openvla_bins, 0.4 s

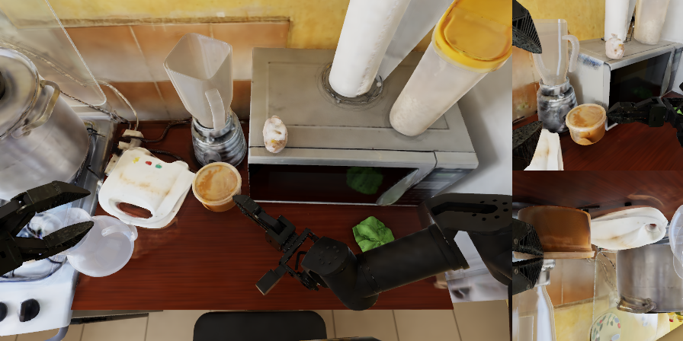R -48 71 726, -75 -57 35, -5 -48 -87, 4. L -278 59 496, 66 -33 67, -29 72 63, 80. Camera 816, 0 -44 -90

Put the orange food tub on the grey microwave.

123 106 50 130 127 132 0 128 128 128 128 128 128 216
